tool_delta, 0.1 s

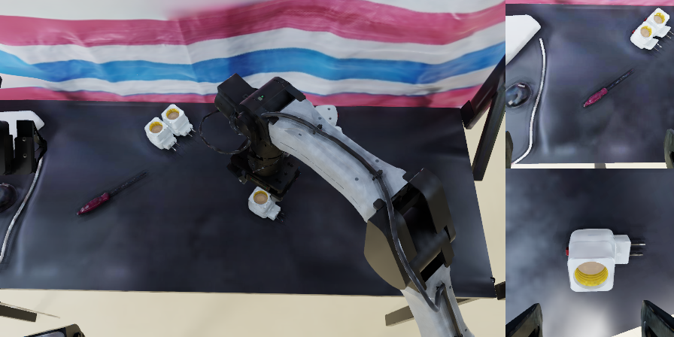R -3 782 301, -9 99 -12, 83 0 -56, 64. L -360 567 282, 2 88 47, 100 -1 -1, 98. Camera 877, -2 92 40, 100 2 0

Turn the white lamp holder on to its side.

R503499528498490499497
